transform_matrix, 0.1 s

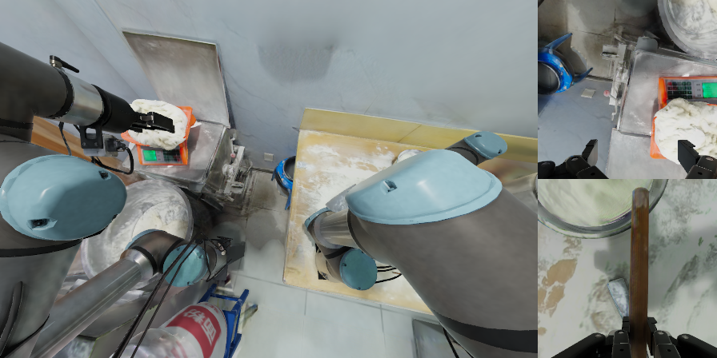R 317 -544 124, -1 0 -100, -97 -25 0, 21. L 363 338 412, 46 0 -89, -1 100 0, 87. Camera 70 14 754, 39 1 -92, 2 -100 0
right matrix: 0.247 -0.969 -0.006 0.317 -0.969 -0.247 0.004 -0.544 -0.005 0.005 -1.000 0.124; gripper: 0.021
left matrix: -0.885 -0.008 0.465 0.363 -0.007 1.000 0.004 0.338 -0.465 0.000 -0.885 0.412; gripper: 0.087

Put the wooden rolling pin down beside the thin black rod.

right matrix: 0.071 -0.997 -0.005 0.230 -0.997 -0.071 0.005 -0.619 -0.005 0.005 -1.000 0.126; gripper: 0.000
left gripper: 0.088
